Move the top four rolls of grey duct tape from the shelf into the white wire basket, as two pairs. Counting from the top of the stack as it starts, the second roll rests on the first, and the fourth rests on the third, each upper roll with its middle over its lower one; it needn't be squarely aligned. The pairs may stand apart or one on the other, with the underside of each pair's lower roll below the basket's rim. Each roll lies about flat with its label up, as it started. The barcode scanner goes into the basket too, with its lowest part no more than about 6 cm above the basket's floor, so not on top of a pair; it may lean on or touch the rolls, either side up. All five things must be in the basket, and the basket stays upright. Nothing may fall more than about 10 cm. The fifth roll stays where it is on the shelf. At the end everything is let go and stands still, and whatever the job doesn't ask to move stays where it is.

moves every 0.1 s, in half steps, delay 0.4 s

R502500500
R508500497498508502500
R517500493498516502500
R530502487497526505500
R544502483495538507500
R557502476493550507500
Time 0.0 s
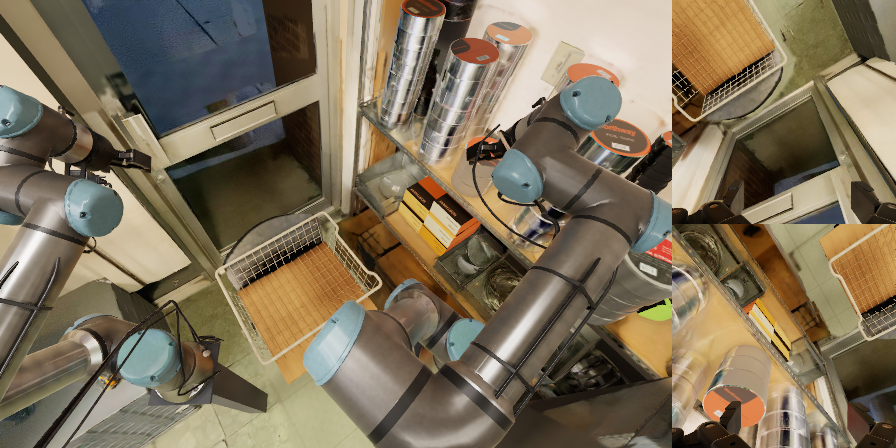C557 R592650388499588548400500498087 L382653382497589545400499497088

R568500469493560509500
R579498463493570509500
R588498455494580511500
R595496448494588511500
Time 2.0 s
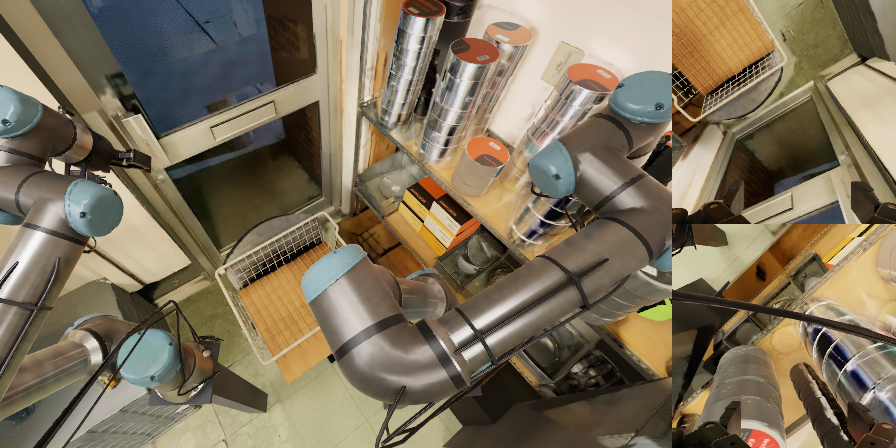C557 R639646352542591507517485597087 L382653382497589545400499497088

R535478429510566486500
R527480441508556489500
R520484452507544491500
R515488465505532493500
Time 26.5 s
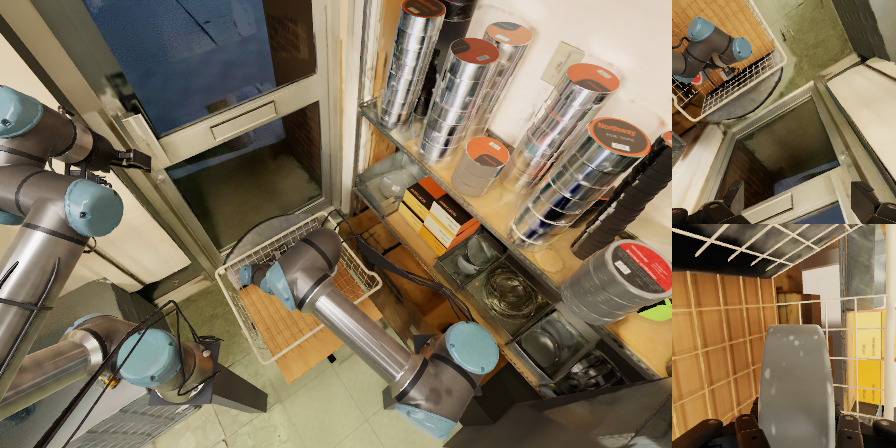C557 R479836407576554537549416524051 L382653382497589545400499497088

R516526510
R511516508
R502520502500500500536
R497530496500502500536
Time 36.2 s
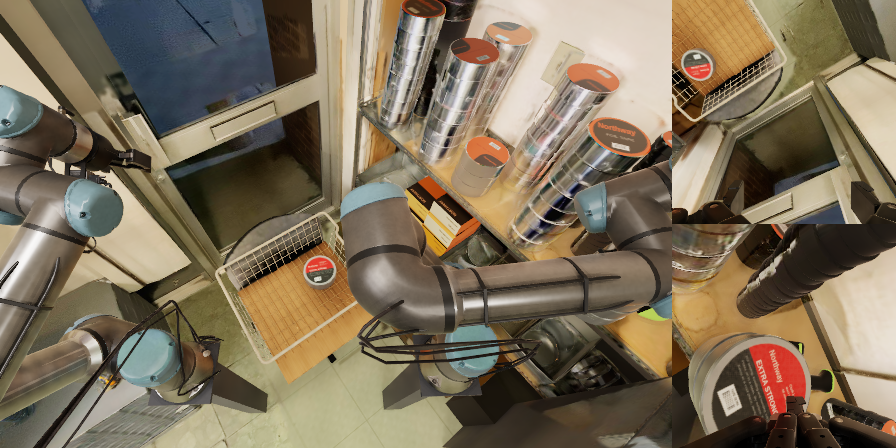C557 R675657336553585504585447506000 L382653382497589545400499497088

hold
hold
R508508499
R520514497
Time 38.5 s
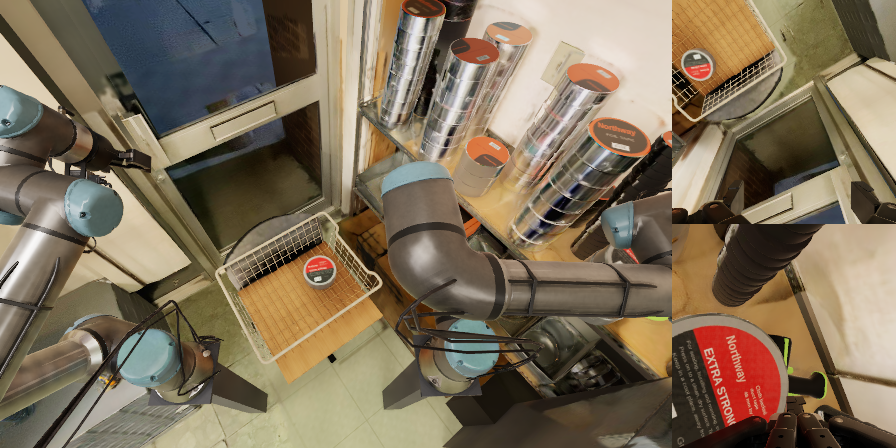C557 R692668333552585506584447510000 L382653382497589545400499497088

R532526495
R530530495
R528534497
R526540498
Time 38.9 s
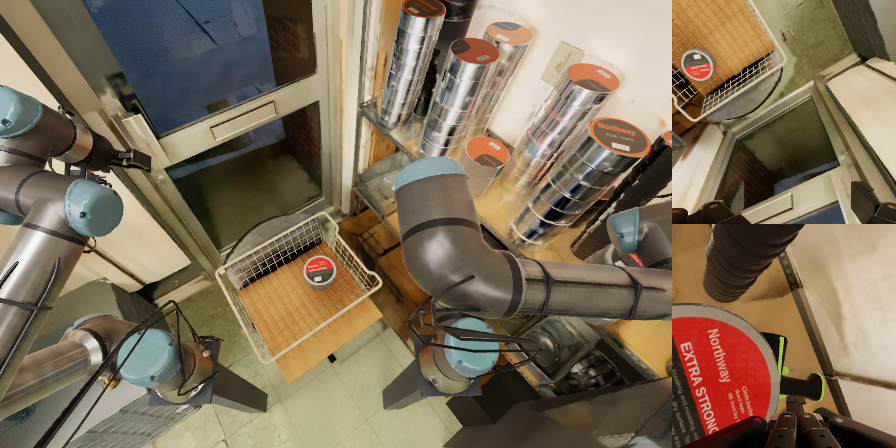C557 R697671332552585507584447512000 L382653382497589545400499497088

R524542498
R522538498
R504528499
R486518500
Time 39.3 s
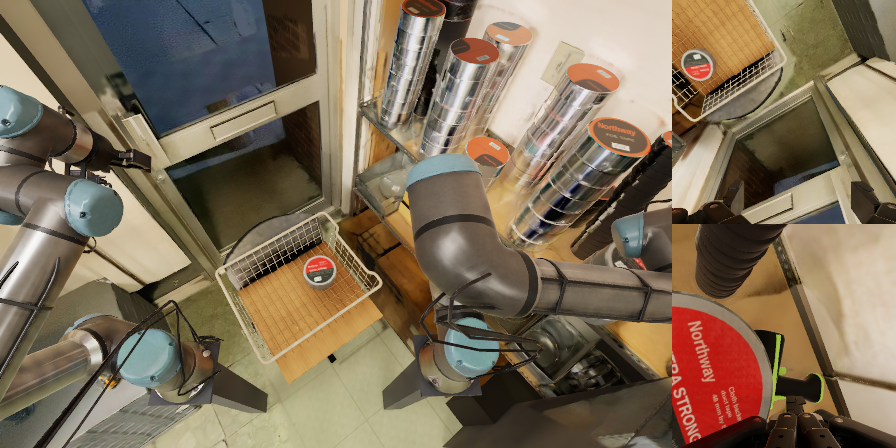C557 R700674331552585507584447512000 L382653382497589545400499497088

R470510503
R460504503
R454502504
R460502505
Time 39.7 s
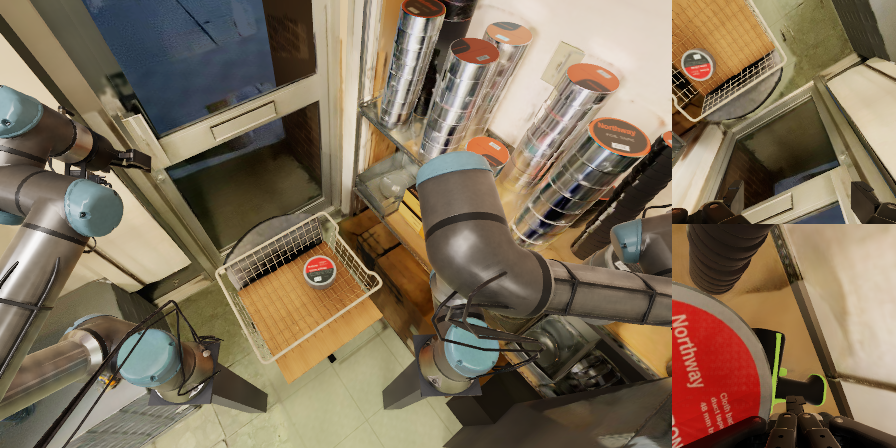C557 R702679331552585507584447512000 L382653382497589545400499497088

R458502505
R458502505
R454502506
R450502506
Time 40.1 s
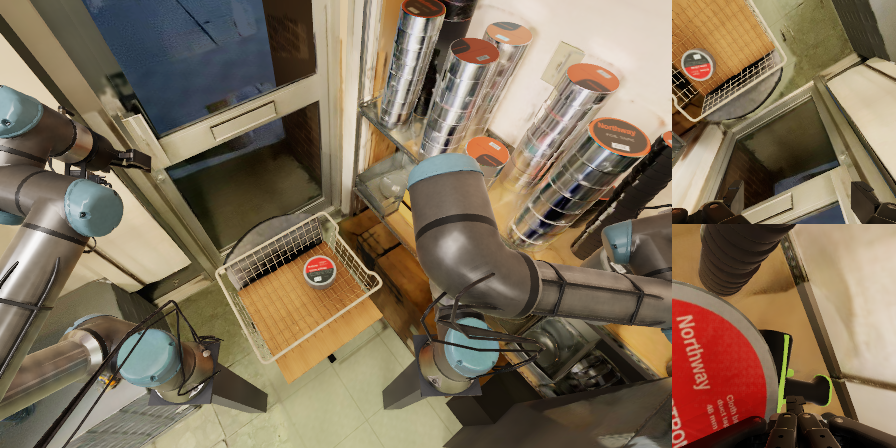C557 R699679331552585507584447512000 L382653382497589545400499497088

R450502506
R458502505
R472472503
R486440502
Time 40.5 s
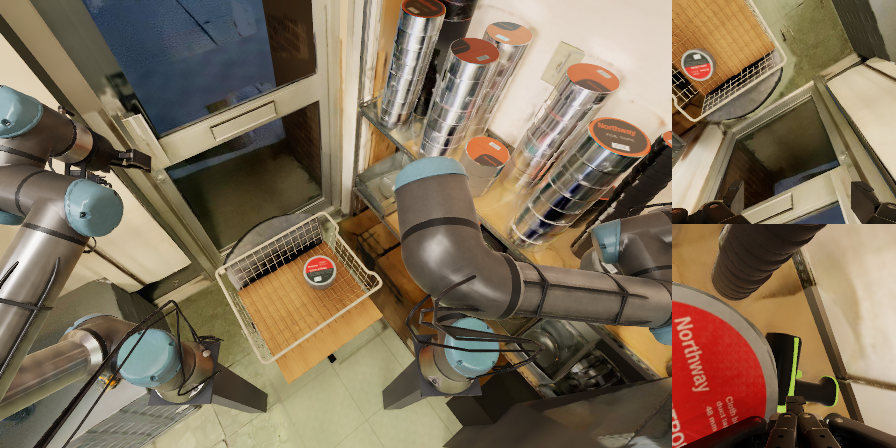C557 R694679332552585507584447512000 L382653382497589545400499497088

R464420502499512494540
R440406504500528486540
R414406504499540480540
R395408505498550478540
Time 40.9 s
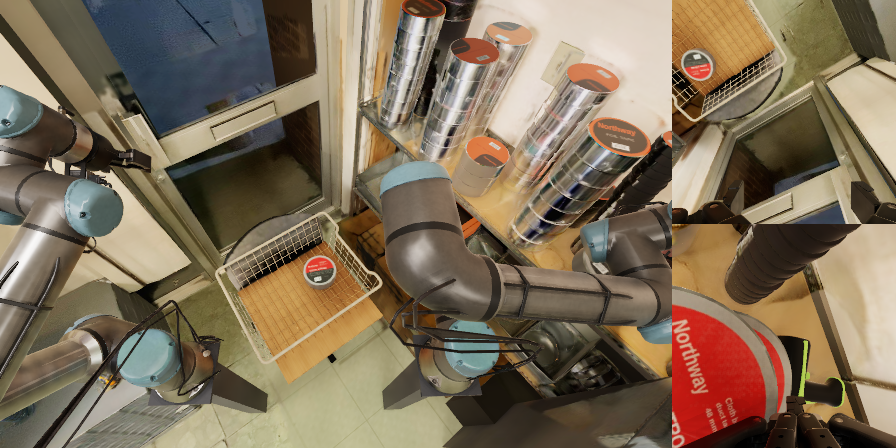C557 R689679333552585507584447512000 L382653382497589545400499497088

R385408505498554476540
R381410503498558474540
R379408502498558474540
R379408502497558472540
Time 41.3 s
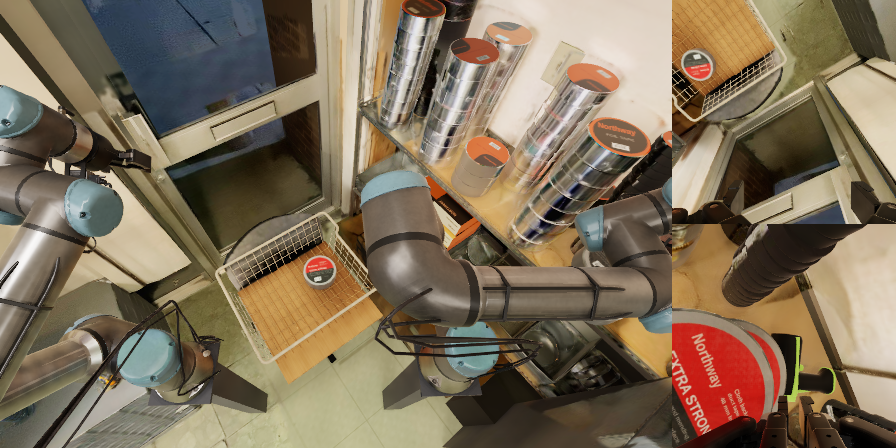C557 R683669333556583502583444505020 L382653382497589545400499497088

R407428501498544478536
R437448500499530484522
R465468500500516490509
R482482499501508494507
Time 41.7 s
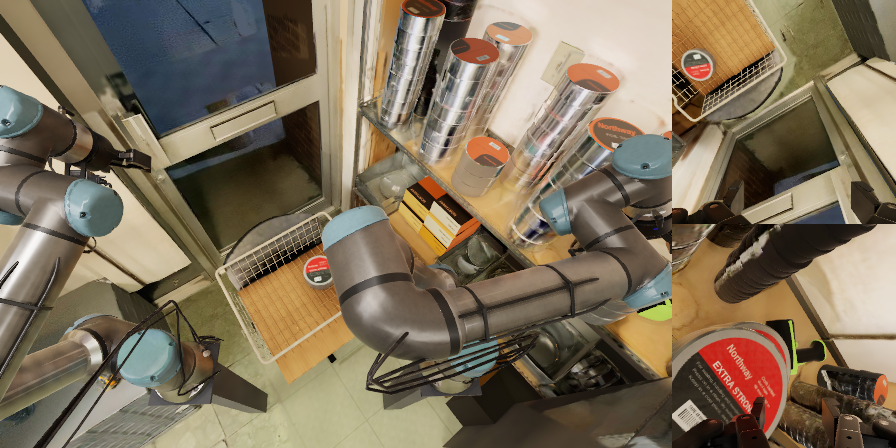C557 R669659334562577487576436487058 L382653382497589545400499497088

R492490499
R496494501
R498496500
hold
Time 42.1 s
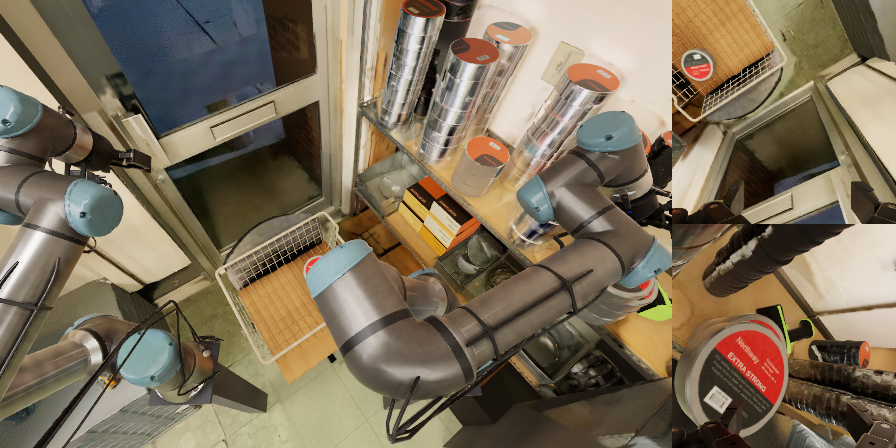C557 R660652334565572477569431476087 L382653382497589545400499497088

hold
hold
hold
hold
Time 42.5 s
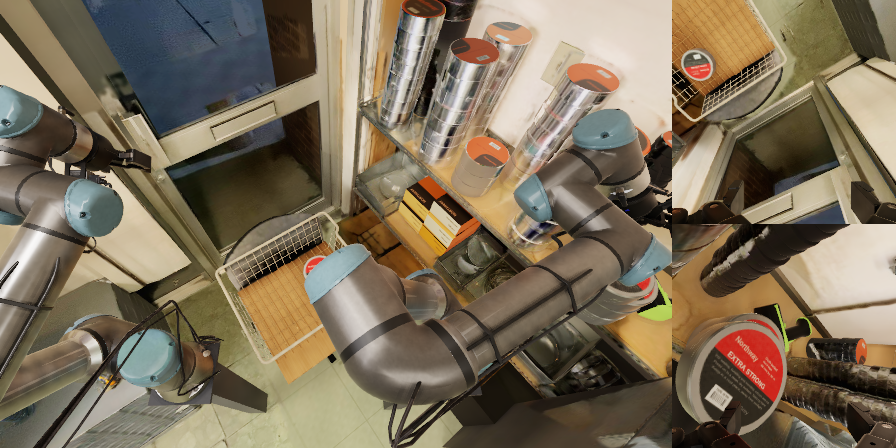C557 R659651334566572476567430475087 L382653382497589545400499497088

R498512502497500496500
R495522505497500492500
R489534508494500489500
R487540508493500485500
R486544511493502483500
R484546511493502483500
R484546511493502483500
R485542509493500485500
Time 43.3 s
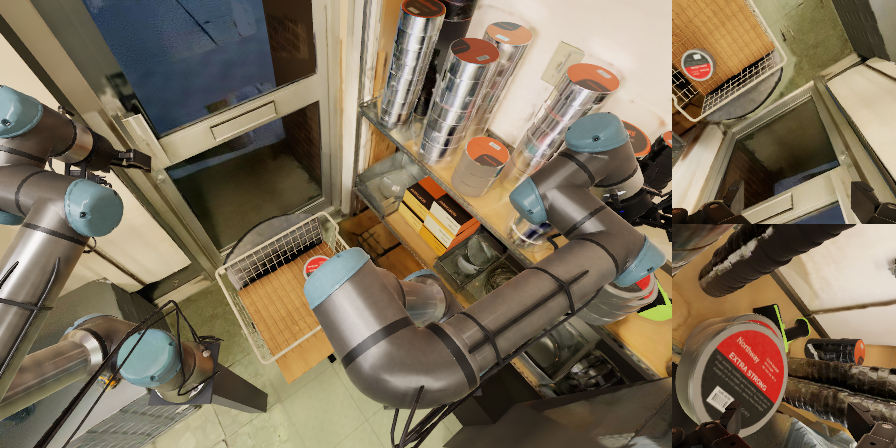C557 R658653334567570476565428476087 L382653382497589545400499497088

R485542509493500485500
R485542509493500485500
R486544511493500485500
R484544511493500485500
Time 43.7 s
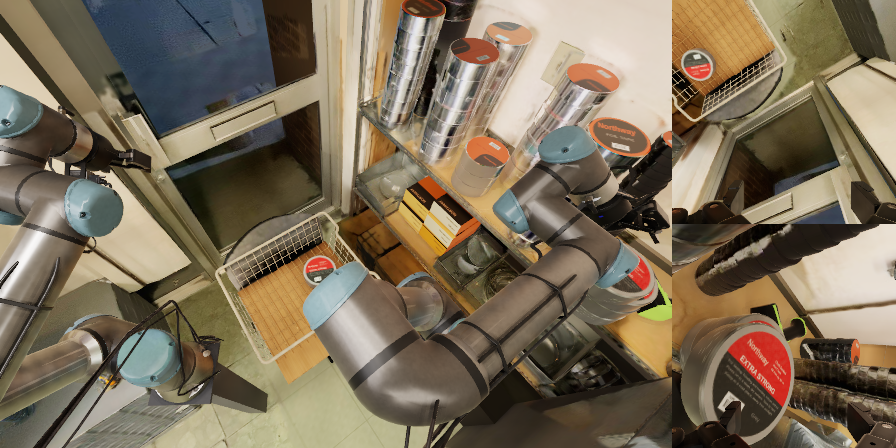C557 R657658335572564473560423478087 L382653382497589545400499497088

R484546511493500483500
R484546511493502483500
R484546511493502483500
R485542509495502485500
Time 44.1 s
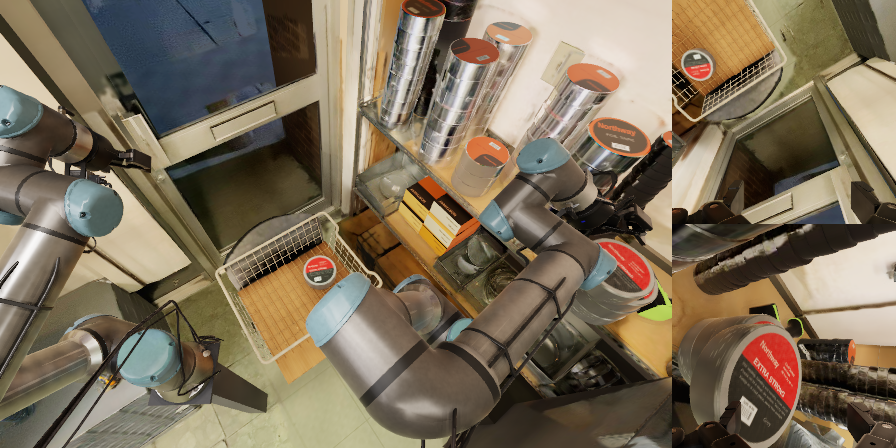C557 R655662337576558472555419480087 L382653382497589545400499497088

R487542506493500483500
R489542506492500479500
R490544504492500477500
R490546504490500475500
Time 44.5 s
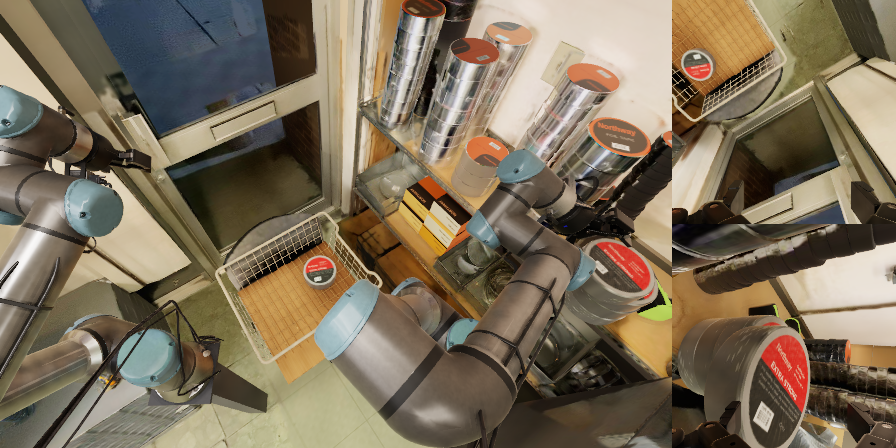C557 R653668338580552470549415482087 L382653382497589545400499497088

R490544502492500477500
R490544502490500475500
R490544502490500475500
R492538501492500479500
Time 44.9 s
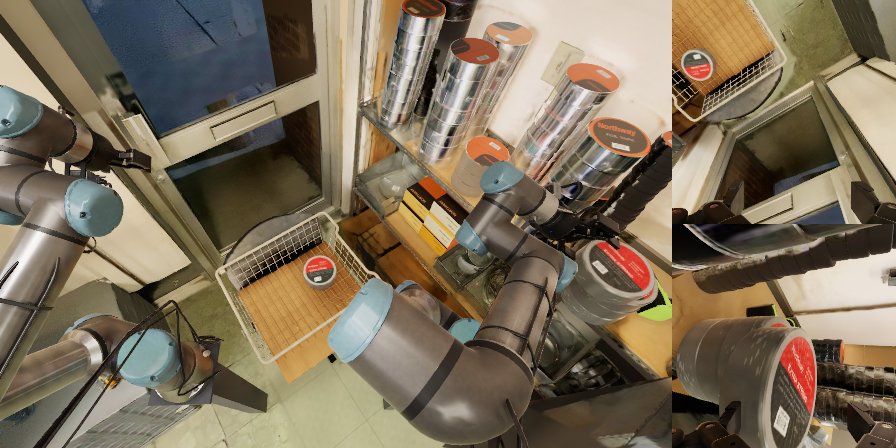C557 R652672339584545469542411485087 L382653382497589545400499497088

R490538500492500479500
R490540500492500477500
R492534499493500481500
R503526495493500485500
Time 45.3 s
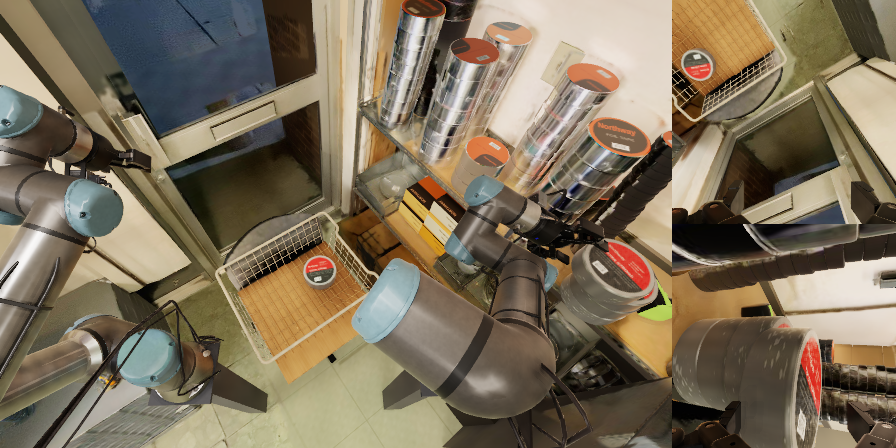C557 R651678339588535467533406488087 L382653382497589545400499497088

R516514489494500489500
R528506485494500491500
R526502488497500492500
R532500487497500492500
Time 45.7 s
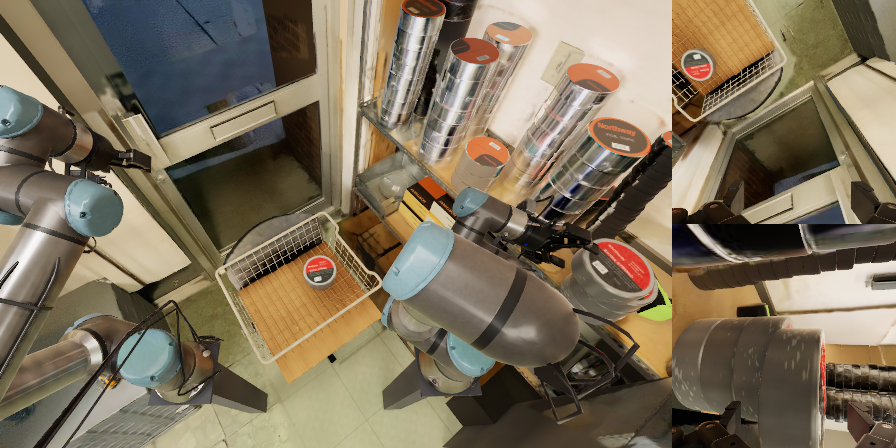C557 R650682339591526466524403491087 L382653382497589545400499497088

R534500486497500492500
R538498484497500492500
R532498487
R523498490499500496460
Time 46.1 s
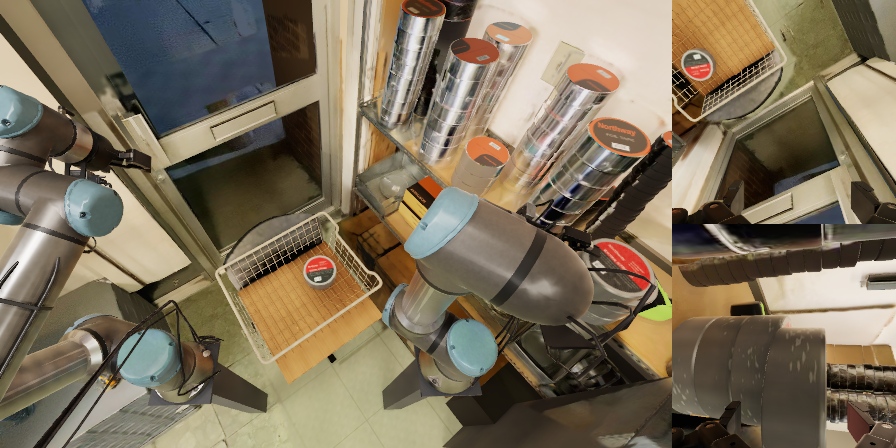C557 R653683338592521466520402493087 L382653382497589545400499497088

R513500494500500498460
R506500497500500500460
hold
R500502500500500500460
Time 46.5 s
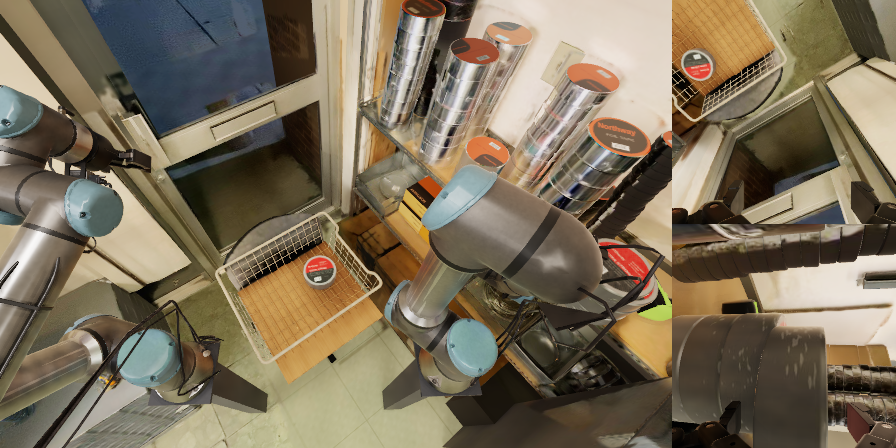C557 R657683337592518466517402494087 L382653382497589545400499497088

R500500500500502500460
R500500500500502500460
R500500500500502500460
R500500500500500500460
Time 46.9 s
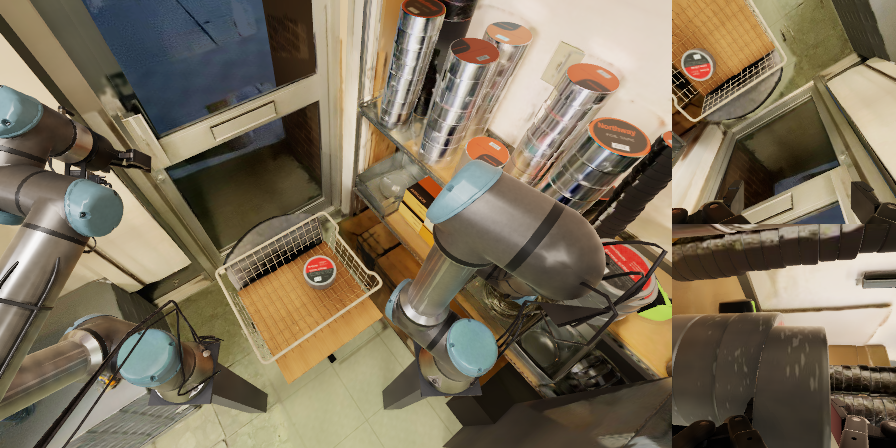C557 R658683336592518466517402494058 L382653382497589545400499497088

hold
hold
hold
hold
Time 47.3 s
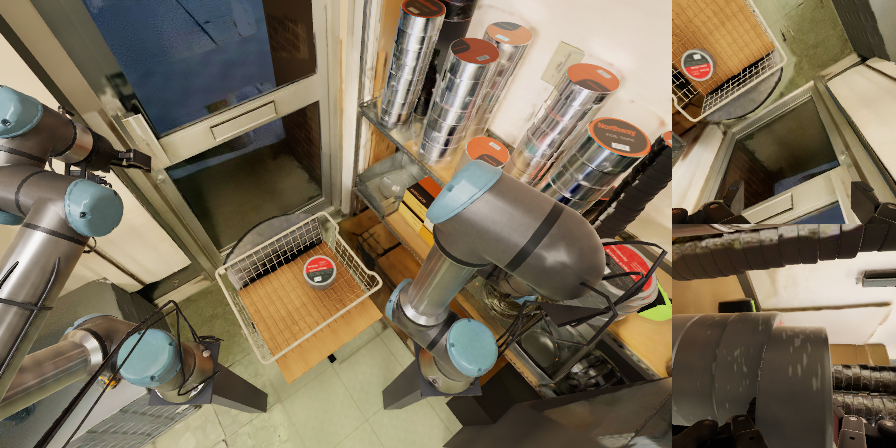C557 R658683336592518465517402494056 L382653382497589545400499497088

R494458503
R490416504
R473404507500498502490
R457406509501494504460
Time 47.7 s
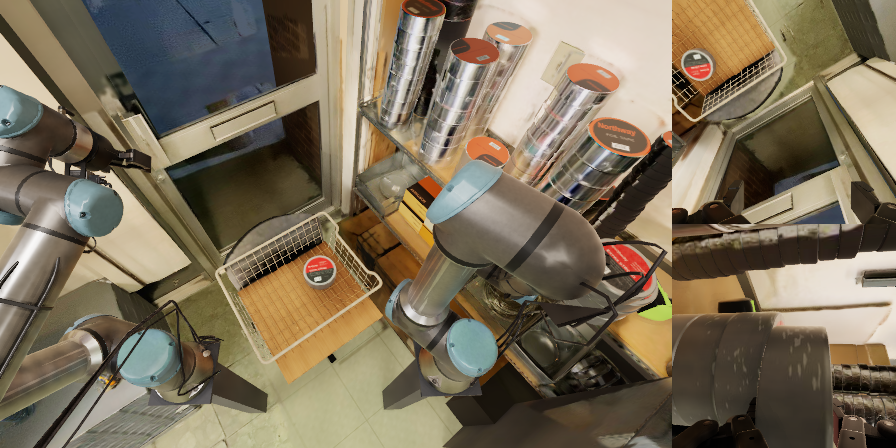C557 R658683336592518465517402494056 L382653382497589545400499497088

R443418509501492506460
R435430511501490508460
R429436512504490510460
R427440512504490510490
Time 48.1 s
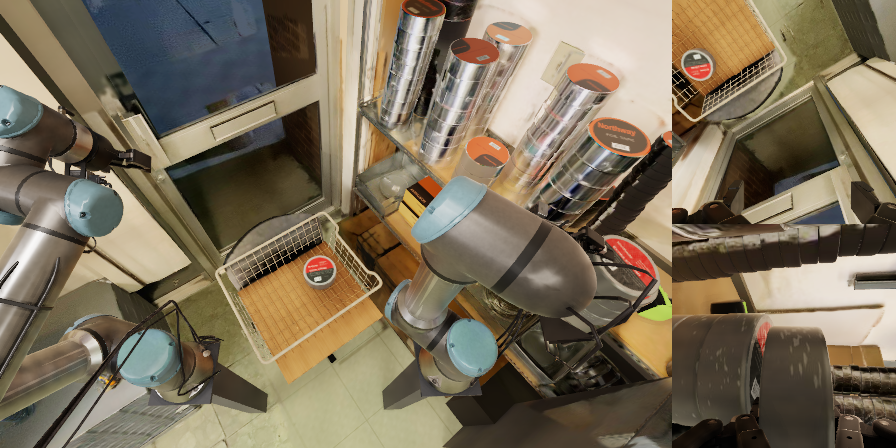C557 R657676337592518466517402494051 L382653382497589545400499497088

R427442512504490510490
R427442512504490510490
R427442510504488510490
R427442510504488510490
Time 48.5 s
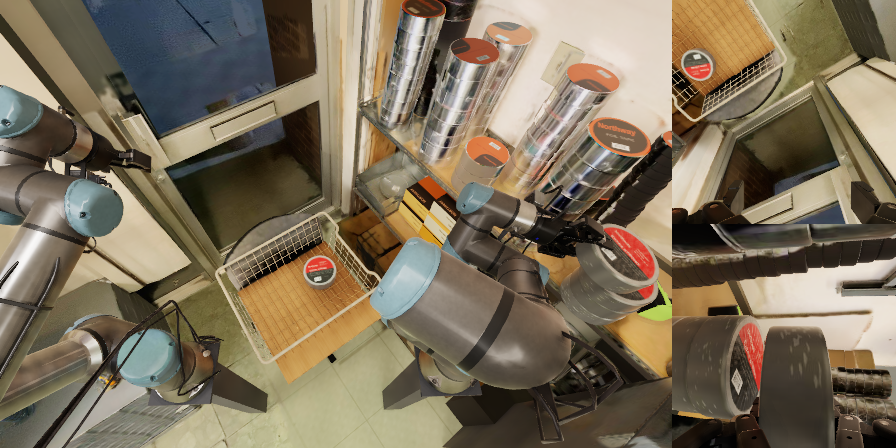C557 R649667339593522470522403495051 L382653382497589545400499497088

R425442510503488508490
R425442510501488508490
R425442510501490508490
R427440510502490510490
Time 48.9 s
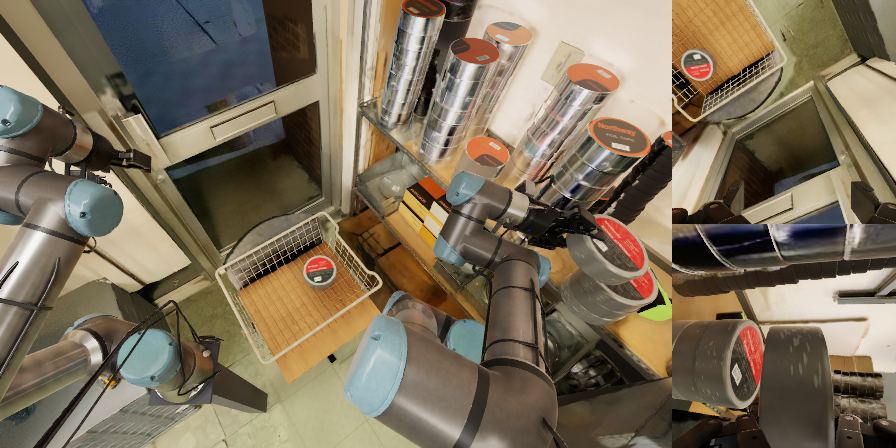C557 R641661340593526474526404495051 L382653382497589545400499497088

R427440510504490510490
R426440508504488510490
R427442510504488510490
R427442510504488510490
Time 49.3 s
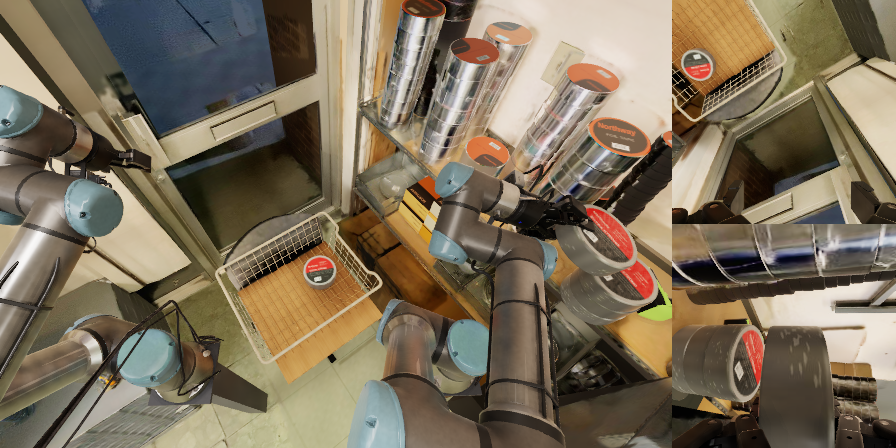C557 R632655342593530479530405495051 L382653382497589545400499497088

R427442510504488510490
R427442510504488510490
R409430515504486512490
R391416518504482513490
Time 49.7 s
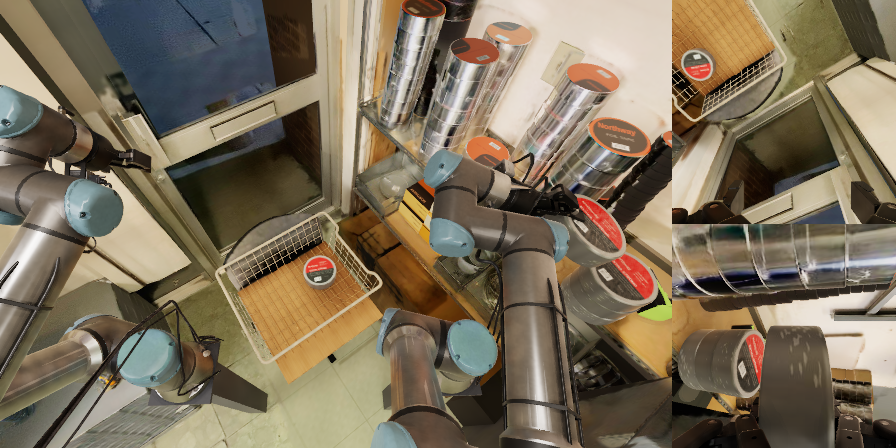C557 R624648344592535484535406496051 L382653382497589545400499497088

R411430515502486512490
R435448509501490508490
R462468504501494504490
R482482501
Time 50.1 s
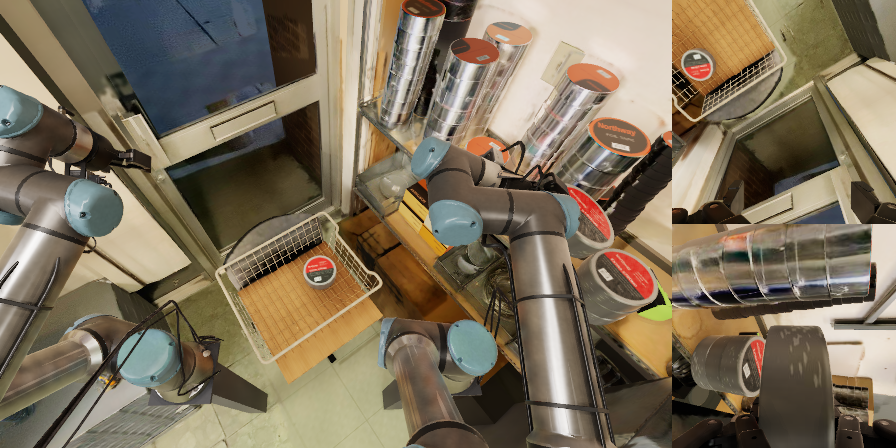C557 R613641346591540491540408497051 L382653382497589545400499497088

R492490499
R496492501
R498494500
hold
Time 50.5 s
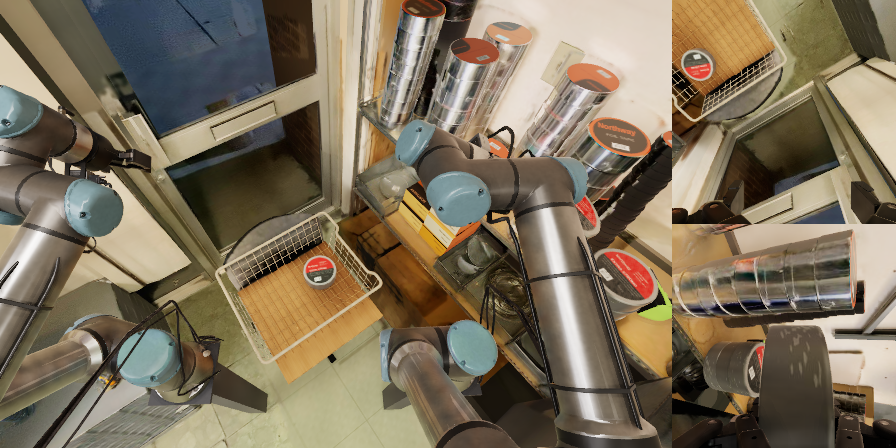C557 R605635347590543494543410498051 L382653382497589545400499497088

hold
hold
hold
R501502506
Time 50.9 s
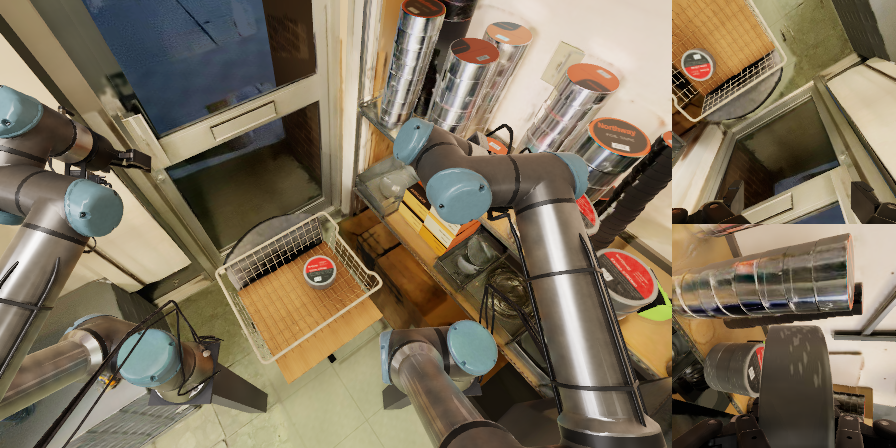C557 R604634347590543495543410498051 L382653382497589545400499497088

R495504521
R485510545500496502490
R472516576500494502490
R457522608501492504490
R440534642501488504490
R421550669501486506490
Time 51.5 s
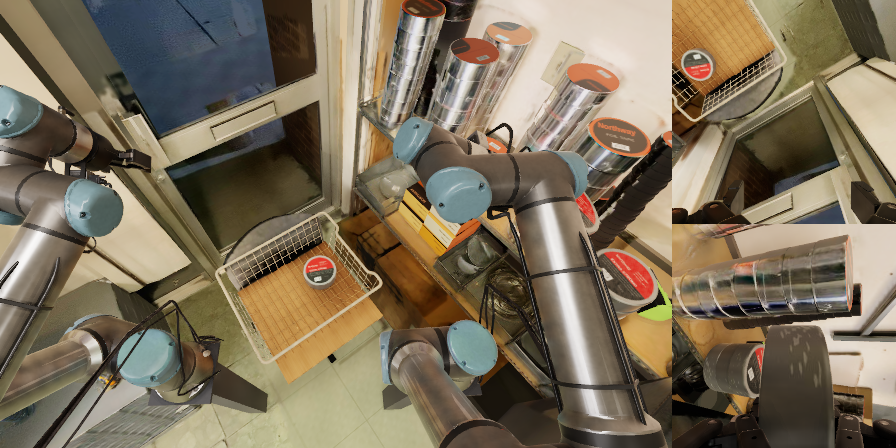C557 R604634349590543495543410498051 L382653382497589545400499497088

R399568695501484506490
R373590714501482506490
R394576668501486506490
R375598677501486506490
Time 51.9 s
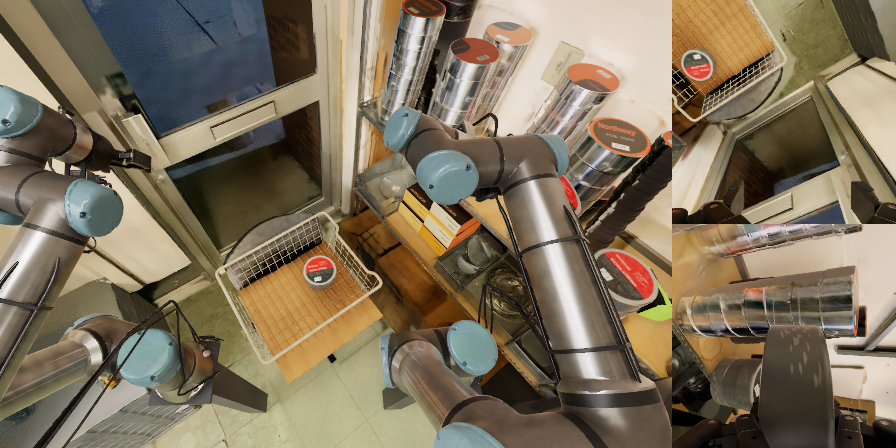C557 R600636360590544498544410500051 L382653382497589545400499497088

R352624683501484506490
R378604644501488504490
R350636657501484506490
R322668661499482506490
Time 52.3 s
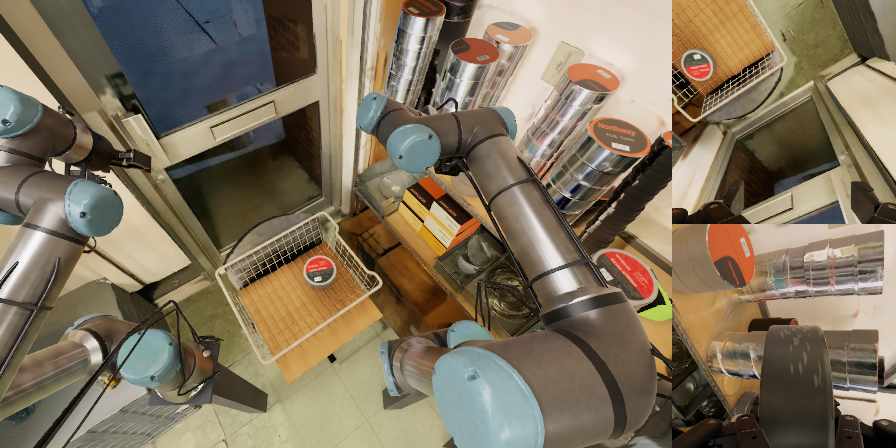C557 R587645383589546504546411502051 L382653382497589545400499497088

R353642628501486504490
R323680631499484504490
R367638591501488504490
R334680596499486504490
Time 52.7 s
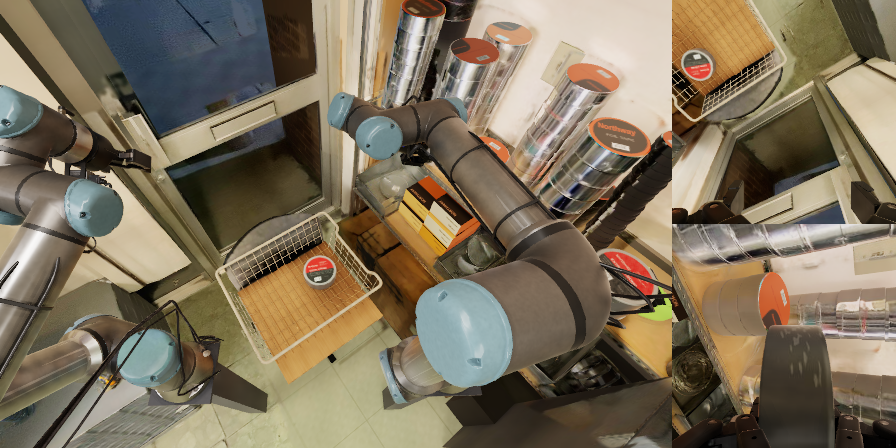C557 R571658403587548510547412505051 L382653382497589545400499497088

R371640568499490504490
R336690572499486504490
R373650551499490504490
R338702549499488504490
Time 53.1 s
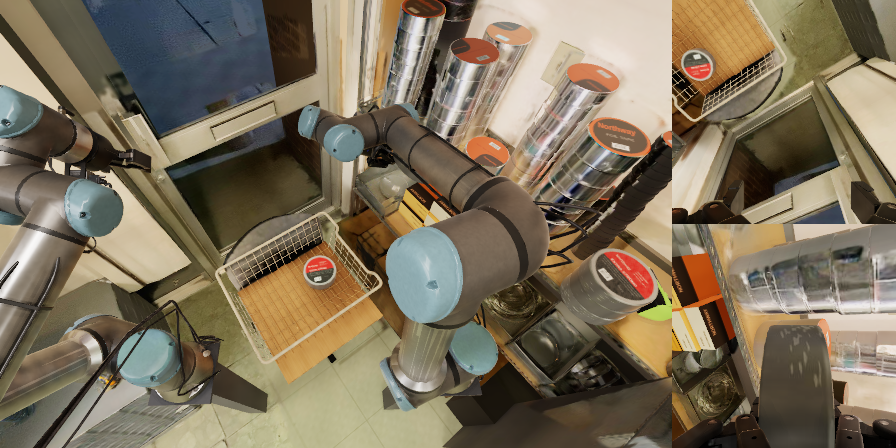C557 R552677419586549515548413508051 L382653382497589545400499497088

R376660533500490502490
R342712528499488504490
R381666516500490502490
R351718506499488504490
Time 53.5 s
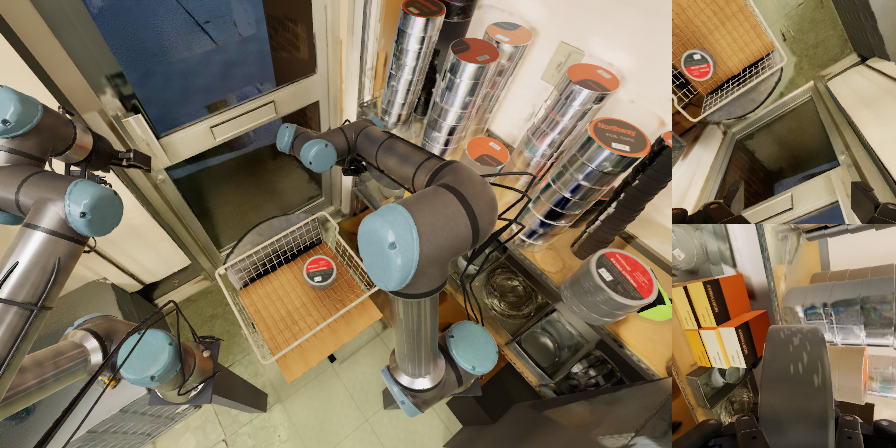C557 R535697428584551519549414511051 L382653382497589545400499497088

R389670500498490502490
R364720486498488502490
R398672484498490502490
R377718468498488502490
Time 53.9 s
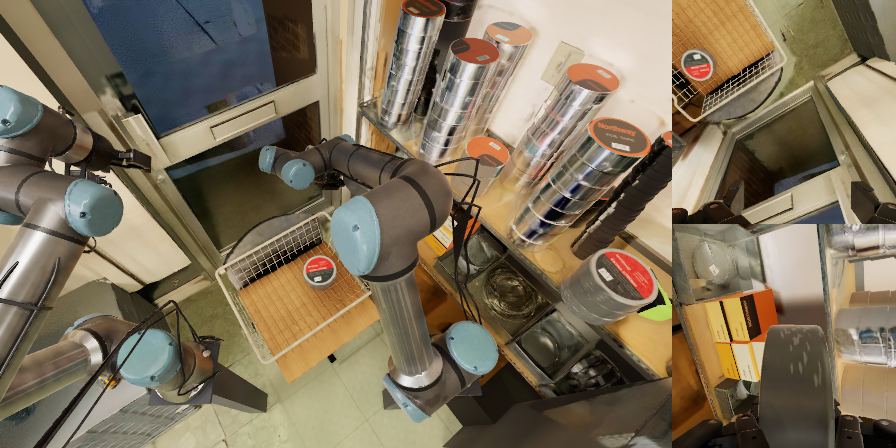C557 R518719432583551523550414514051 L382653382497589545400499497088

R368756447499486504490
R393712453498490502490
R392740435498488502490
R400750421498488502490
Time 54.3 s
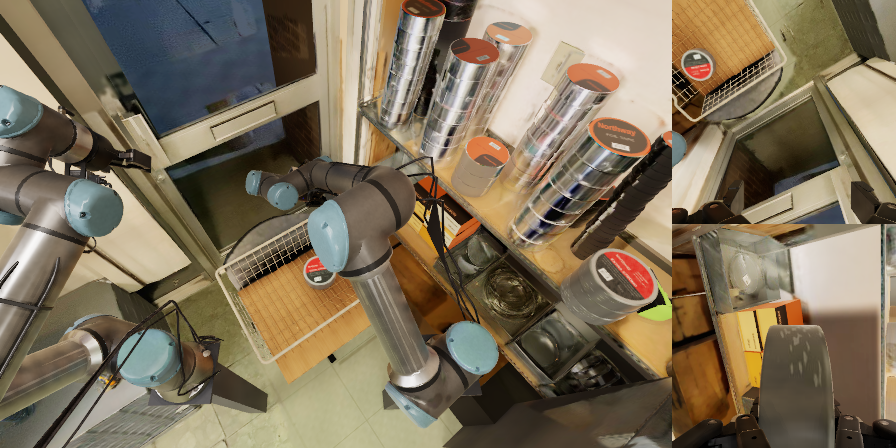C557 R503742431581552527550415516051 L382653382497589545400499497088

R424698433500490502490
R428708421498490502490
R439706415498490502490
R447706410498492502490
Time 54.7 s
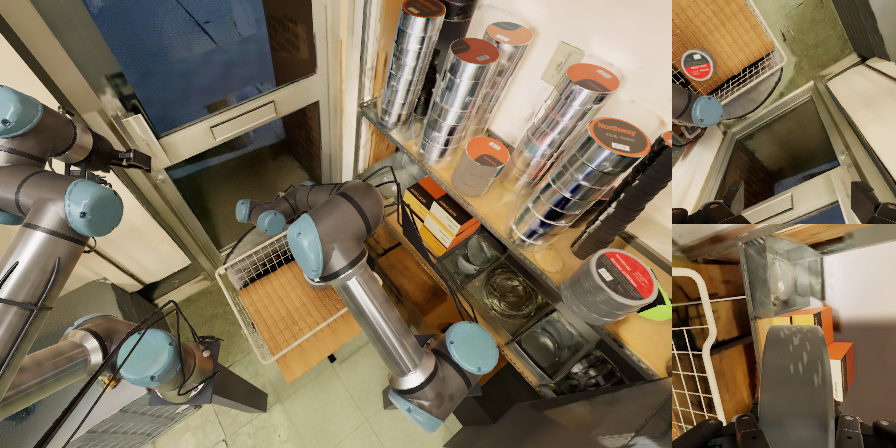C557 R489770425579553530550415519051 L382653382497589545400499497088

R455692412498492502490
R467662422500494500490
R478622441
R487580460
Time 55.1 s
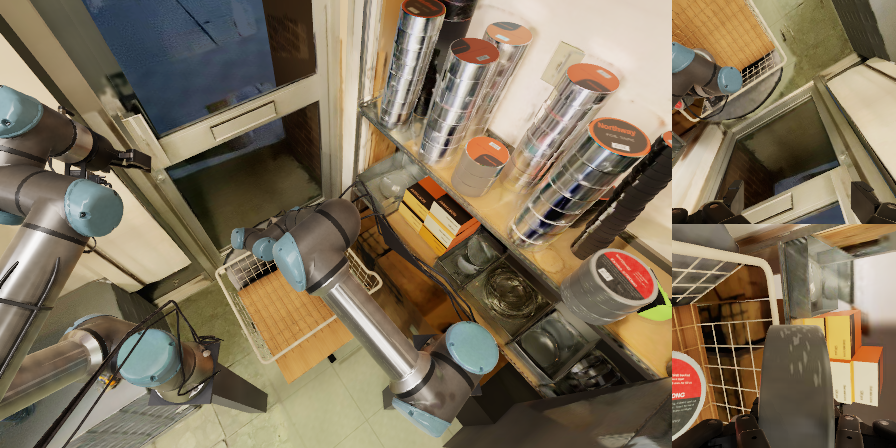C557 R480795416577554534549416522051 L382653382497589545400499497088

R494546475
R496524487
R499512492
R499506494
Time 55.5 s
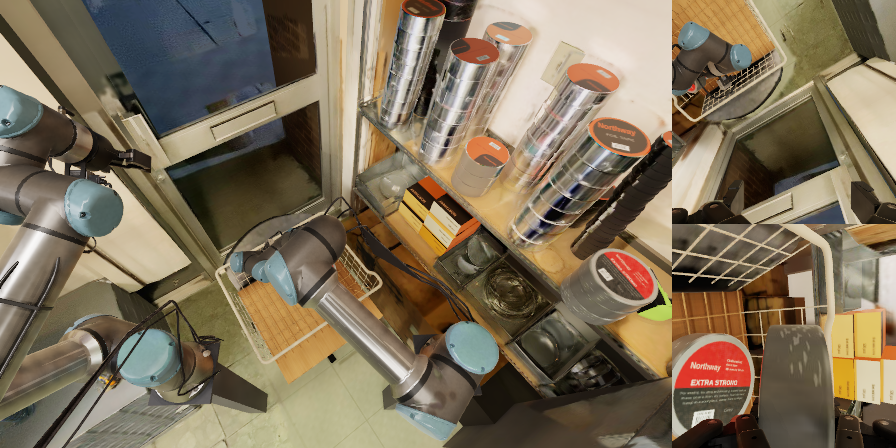C557 R475815407576554536549416523051 L382653382497589545400499497088

R499504496
R500504498
hold
hold
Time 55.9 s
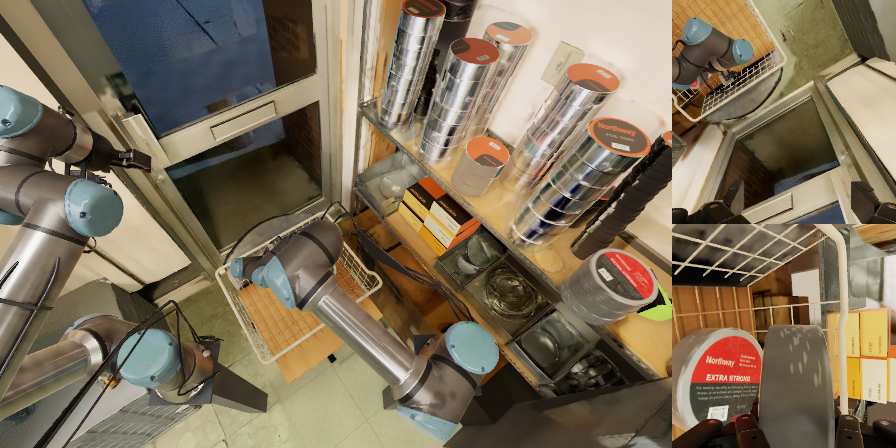C557 R475819405576554536549416523051 L382653382497589545400499497088

hold
hold
hold
R505510503500498500490
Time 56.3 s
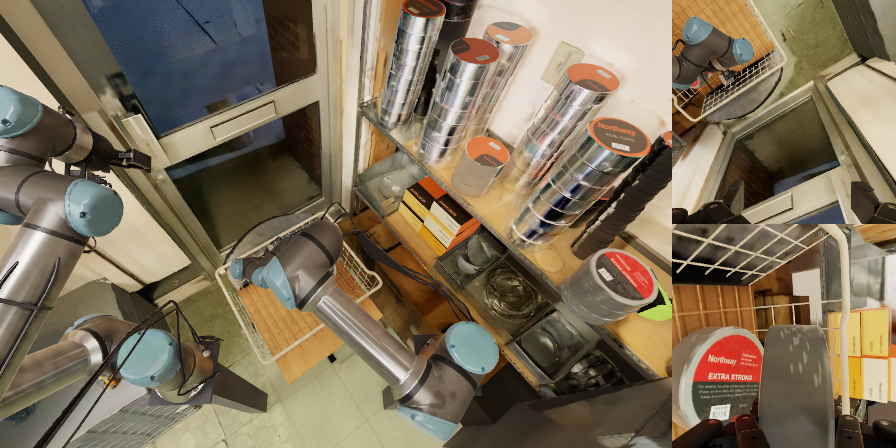C557 R475820405576554536549416523051 L382653382497589545400499497088

R509520505
R515530506
R519538507
R517532507
R517534507498500500490
R518536509
R518538509
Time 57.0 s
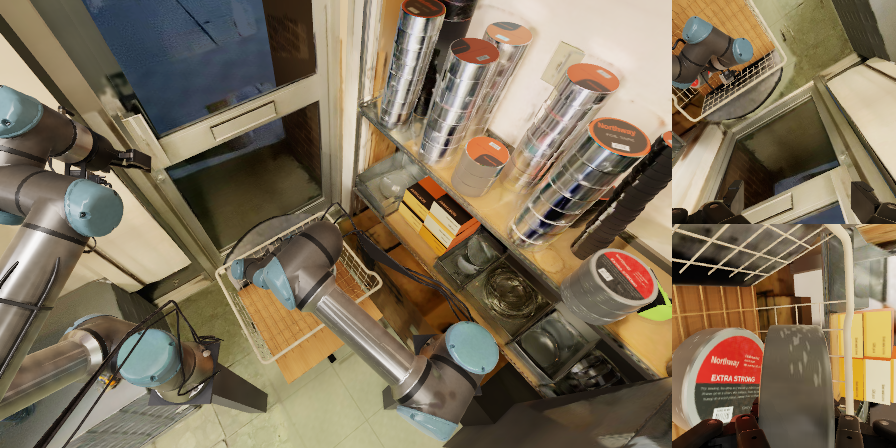C557 R475822405575554537549416524051 L382653382497589545400499497088

R520542509
R515534508
R511524506
R507514505
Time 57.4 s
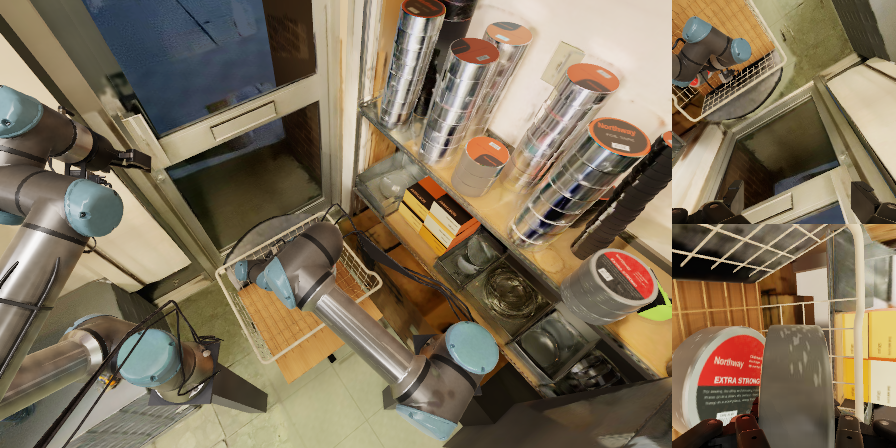C557 R477826406575555537549416524051 L382653382497589545400499497088

R500518502500500500536
R493526497500500500536
R489536494500500500536
R486544488500500500536
